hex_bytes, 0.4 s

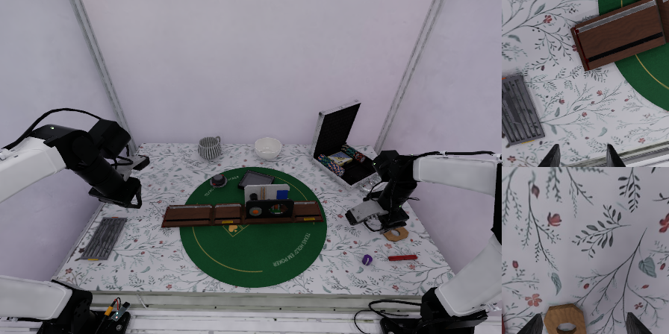R 382 599 441, 1 100 9, -23 -8 97, 66. L -316 476 414, 10 97 24, 96 -2 -29, 36. Camera 655, 0 65 76, 100 0 0

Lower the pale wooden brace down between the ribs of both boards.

7247778608637277884F88008008008008008009FA
